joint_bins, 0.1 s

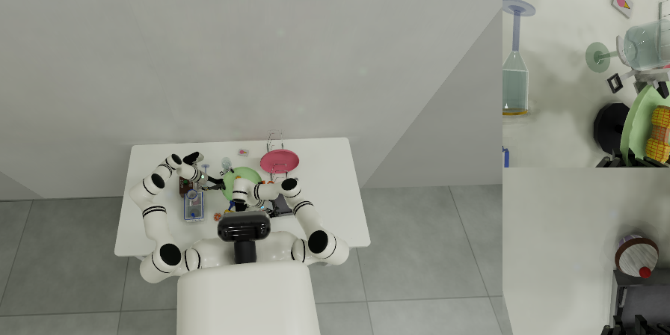R joints 78 117 26 55 -115 95 -17, 284 -158 65, 2 -50 -87, 100 5 0, 19. L joints -76 -85 14 -41 -4 -51 17, 405 88 114, 0 -55 -84, 1 -84 55, 6. Camera -187 -10 1438, 46 -3 -89, -9 -100 -1

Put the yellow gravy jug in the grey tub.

134 127 133 130 131 133 129 72 128 128 128 128 128 128 128 0
